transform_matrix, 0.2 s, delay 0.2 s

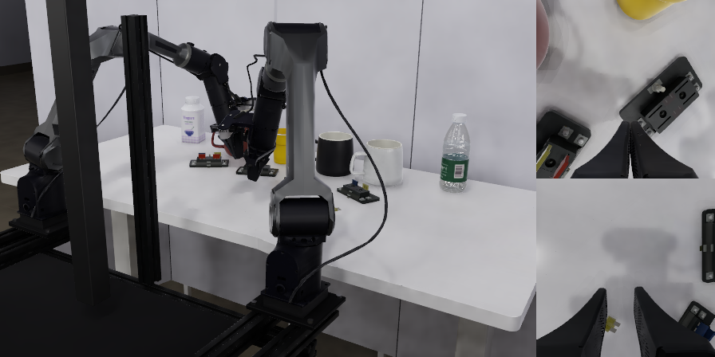R 300 -8 56, 15 31 -94, 94 26 24, 23. L 430 134 42, 6 -30 -95, -30 -92 27, 0. Camera -826 -796 500, 79 53 -32, 56 -83 0
right matrix: -0.316 0.936 0.154 0.300 0.915 0.257 0.312 -0.008 0.252 0.240 -0.938 0.056; gripper: 0.023
left matrix: 0.953 -0.297 0.062 0.430 -0.266 -0.915 -0.302 0.134 0.146 0.271 -0.951 0.042; gripper: 0.000

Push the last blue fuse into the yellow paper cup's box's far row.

right matrix: -0.591 0.785 0.184 0.267 0.762 0.618 -0.191 -0.077 -0.264 0.028 -0.964 0.055; gripper: 0.027
left matrix: 0.940 -0.329 0.086 0.435 -0.280 -0.892 -0.355 0.125 0.194 0.310 -0.931 0.050
